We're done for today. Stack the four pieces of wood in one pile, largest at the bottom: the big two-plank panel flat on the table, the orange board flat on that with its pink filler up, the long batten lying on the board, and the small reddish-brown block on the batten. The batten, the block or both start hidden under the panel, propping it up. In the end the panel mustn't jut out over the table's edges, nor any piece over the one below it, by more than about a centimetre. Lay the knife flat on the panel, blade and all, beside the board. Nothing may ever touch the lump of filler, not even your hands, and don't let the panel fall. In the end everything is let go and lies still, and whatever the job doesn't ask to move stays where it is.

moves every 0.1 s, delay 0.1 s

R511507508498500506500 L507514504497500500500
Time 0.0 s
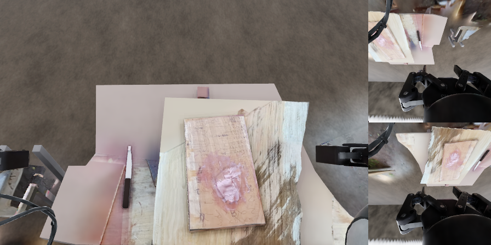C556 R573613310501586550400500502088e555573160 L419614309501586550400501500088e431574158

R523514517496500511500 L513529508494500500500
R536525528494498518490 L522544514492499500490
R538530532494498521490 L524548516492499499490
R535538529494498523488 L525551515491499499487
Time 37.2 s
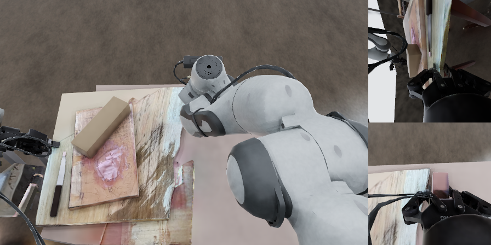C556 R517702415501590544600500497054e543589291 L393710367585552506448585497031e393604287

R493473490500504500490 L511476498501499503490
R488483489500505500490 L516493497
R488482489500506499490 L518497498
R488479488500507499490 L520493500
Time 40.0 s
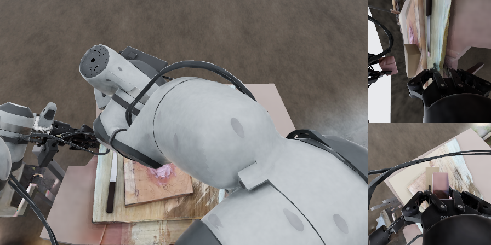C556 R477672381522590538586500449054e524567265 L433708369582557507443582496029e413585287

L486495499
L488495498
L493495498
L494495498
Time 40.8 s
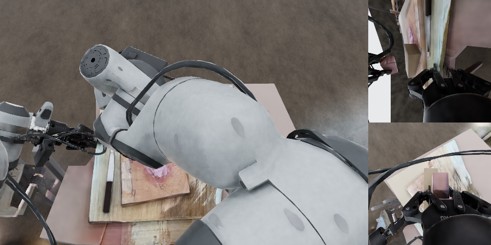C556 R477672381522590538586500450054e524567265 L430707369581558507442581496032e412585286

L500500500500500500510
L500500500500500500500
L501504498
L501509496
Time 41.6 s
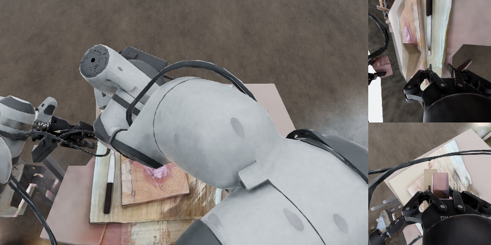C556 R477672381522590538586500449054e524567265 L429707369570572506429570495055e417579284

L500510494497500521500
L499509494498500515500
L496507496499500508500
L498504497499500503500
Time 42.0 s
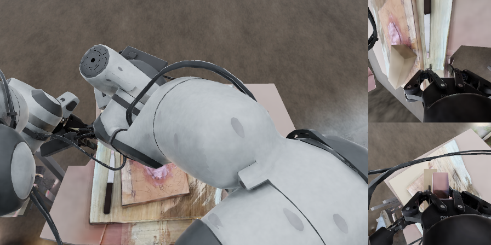C556 R477672381522590538586500449054e524567265 L431709369548588504413548494054e428573281

L499503497
L498503498
L500504498
L500504498
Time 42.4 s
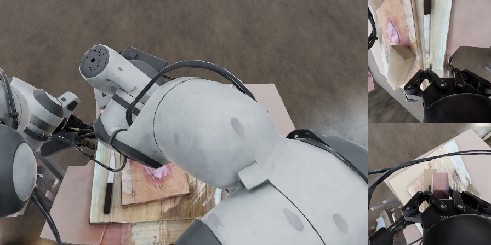C556 R477672381522590538586500449054e524567265 L430709368547588504412547493054e429573281

L500503499
hold
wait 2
R492512501 L492493499
R484525503 L484485498
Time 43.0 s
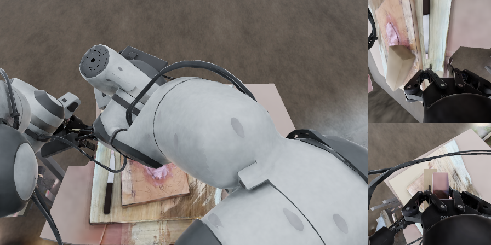C556 R477672381522590538586500449054e524568266 L430709368546589503412547493054e429572280

R482529503 L483468494501501501500
R487521504 L487457491502502502500
R495510502 L486452482506505507500
R499510500 L479454474509508511500
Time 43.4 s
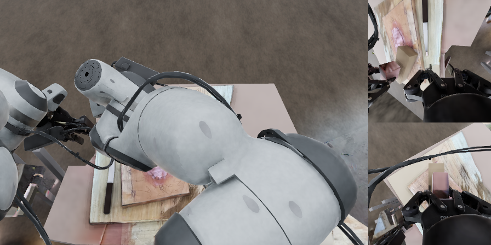C556 R471682382522590538586500450054e519574270 L423695366543590505410544498054e427565272

R500507499 L474455468511509513500
L474453468511510513500
R500498500500500500520 L473453469511510513500
R501499499499500500520 L473453469511510513500
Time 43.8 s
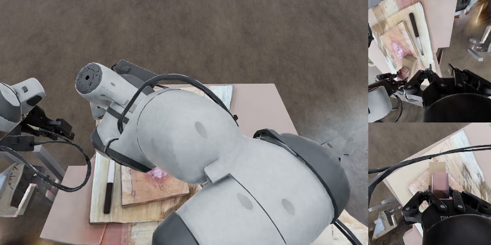C556 R471685383522590538586500450054e518575270 L411675356528595516405525517054e427552250

R501499499499500500520 L475456470511509512500
R500499499499500500513 L477459471510508511500
L483471478507506509500
L487480485505504507500
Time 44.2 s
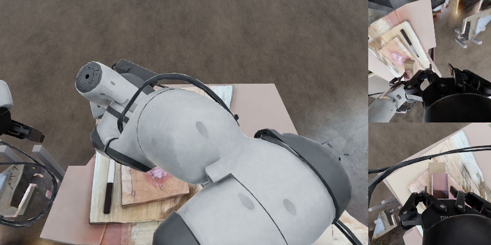C556 R471684382522590538586500450074e519575270 L401656345515595529406505533054e426546225

L495492494502502503500
L499499498
hold
hold
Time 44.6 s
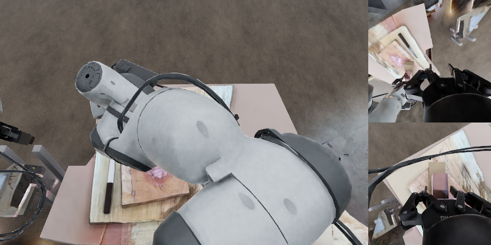C556 R471684382522590537586500450074e519575270 L398653342512594531406500535054e425546218

hold
hold
R497488495
R494475489
R498467484498500501500
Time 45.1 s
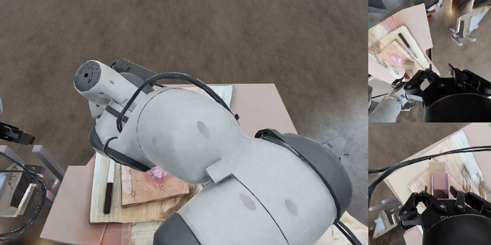C556 R470681382522590538586500450074e519573269 L398653342512594531406500535054e425546218

R504470483497500502500
R521474486491500505500
R531473485487500507500
R541468485483500510500
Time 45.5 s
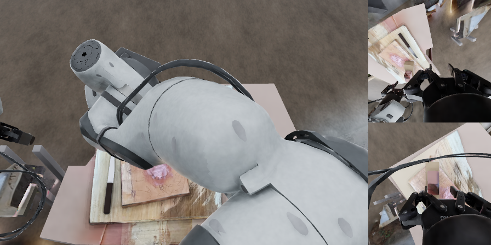C556 R474669375517594529586500449074e526565264 L398653342512594531406500535054e425546218

R543469483482500510500
R539473483482499510500
R536475486484499509500
R525482489488500507500
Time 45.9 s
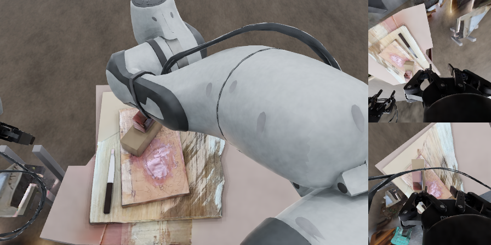C556 R492656368502600504586500449074e538558260 L398653342512594531406500535054e425546218

R518487492492500504500
R507495495497500502500
R501498498
hold
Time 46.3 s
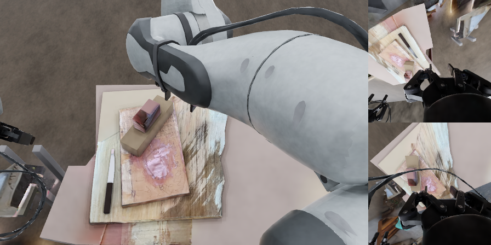C556 R498651366496600495586500449074e542557260 L398653342512594531406500535054e425546218

hold
hold
hold
hold
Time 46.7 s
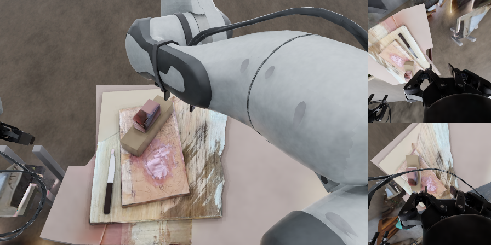C556 R498651366496600495586501449074e542557260 L398653342512594531406500535054e425546218

hold
hold
hold
hold
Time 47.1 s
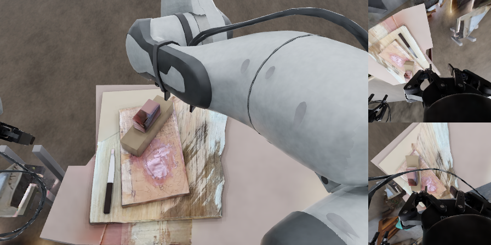C556 R498651366496600495586501449074e542557260 L398653342512594531406500535054e425546218

hold
hold
hold
hold
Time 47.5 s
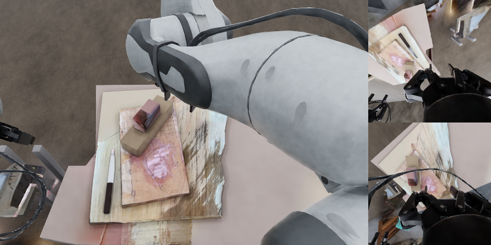C556 R498651366496600495586501449074e542557260 L398653342512594531406500535054e425546218

hold
hold
hold
hold
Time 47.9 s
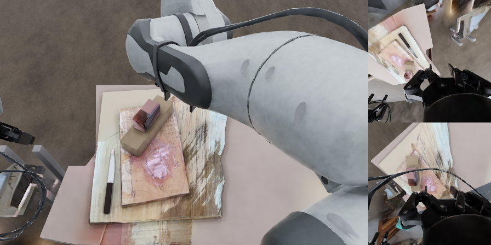C556 R498651366496600495586501449074e542557260 L398653342512594531406500535054e425546219

done
